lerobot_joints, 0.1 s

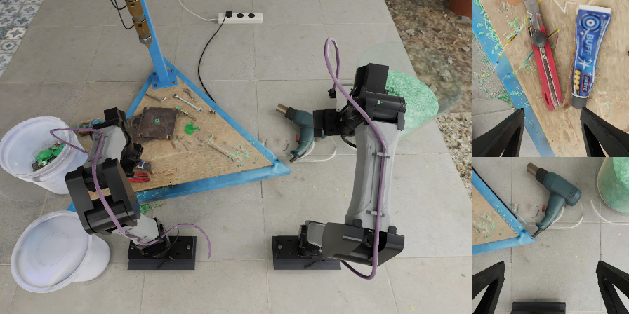R joints -12 74 90 -79 -5 -12, 273 -271 299, 46 0 -89, 2 -100 1, 90. L joints 19 88 58 -55 -10 -61, 249 349 91, 3 20 -98, 99 -15 0, 55. Camera -138 -8 904, 46 0 -89, 0 -100 0
{"right_j1.pos": -11.8, "right_j2.pos": 73.7, "right_j3.pos": 89.8, "right_j4.pos": -79.0, "right_j5.pos": -5.5, "right_j6.pos": -11.8, "right_grip.pos": 100, "left_j1.pos": 19.4, "left_j2.pos": 87.9, "left_j3.pos": 57.8, "left_j4.pos": -54.6, "left_j5.pos": -10.3, "left_j6.pos": -61.4, "left_grip.pos": 62}

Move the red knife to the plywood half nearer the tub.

{"right_j1.pos": -11.8, "right_j2.pos": 73.7, "right_j3.pos": 89.8, "right_j4.pos": -79.0, "right_j5.pos": -5.5, "right_j6.pos": -11.8, "right_grip.pos": 100, "left_j1.pos": 20.6, "left_j2.pos": 90.9, "left_j3.pos": 56.9, "left_j4.pos": -52.1, "left_j5.pos": -13.4, "left_j6.pos": -69.8, "left_grip.pos": 61}
